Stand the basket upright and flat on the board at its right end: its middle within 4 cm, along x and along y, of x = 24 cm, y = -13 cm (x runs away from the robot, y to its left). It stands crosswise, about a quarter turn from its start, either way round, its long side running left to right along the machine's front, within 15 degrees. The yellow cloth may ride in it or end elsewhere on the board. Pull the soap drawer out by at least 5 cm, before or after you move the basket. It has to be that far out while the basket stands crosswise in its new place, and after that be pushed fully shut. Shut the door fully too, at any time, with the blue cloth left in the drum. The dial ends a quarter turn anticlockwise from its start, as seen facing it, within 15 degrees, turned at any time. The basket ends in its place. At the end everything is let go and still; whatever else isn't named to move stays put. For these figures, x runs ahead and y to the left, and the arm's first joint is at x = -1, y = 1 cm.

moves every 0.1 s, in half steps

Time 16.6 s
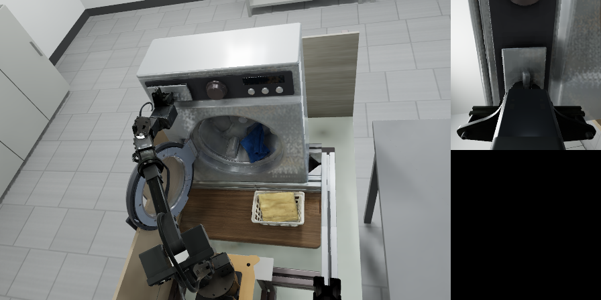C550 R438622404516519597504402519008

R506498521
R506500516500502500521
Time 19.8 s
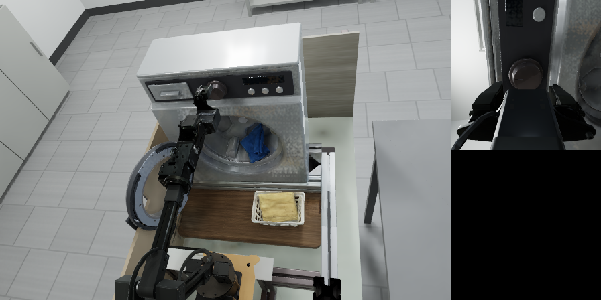C550 R464620394519518596501402519056

R514504523
R512504522
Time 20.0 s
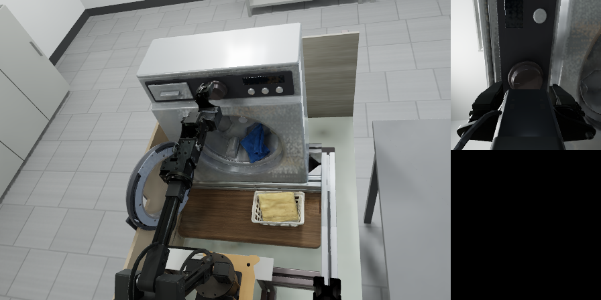C550 R465621395519519596501402519056

R511504520
R510504522
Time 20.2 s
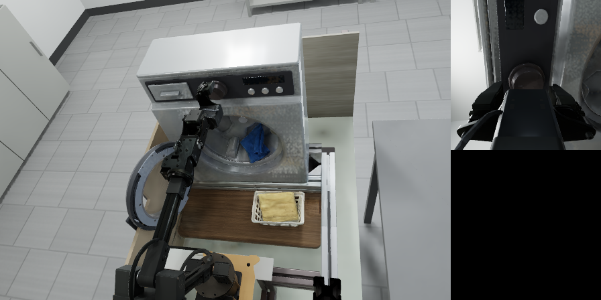C550 R465621397520519596501402519056

R510502522
R510502515
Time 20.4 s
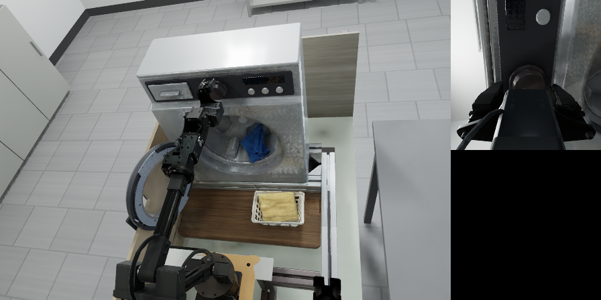C550 R466621398519519596501402519056

R509504511
R507502506
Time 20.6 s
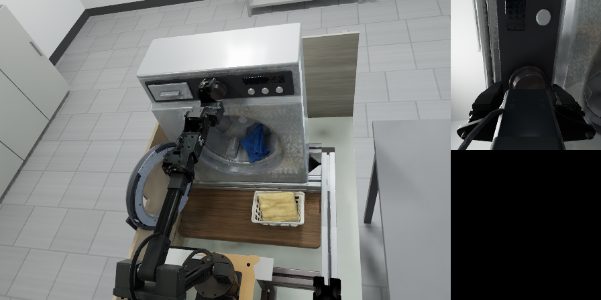C550 R466621398519519596501402519056

R507504506
R507502506
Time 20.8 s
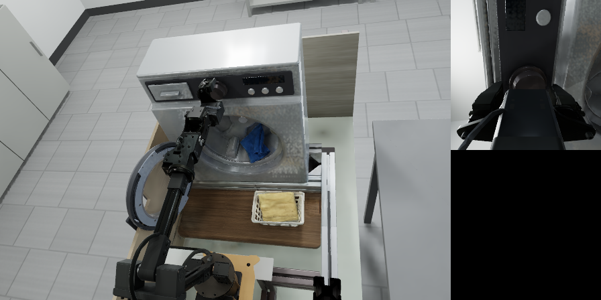C550 R466621398519519596501402519056

R507504506
R505504506
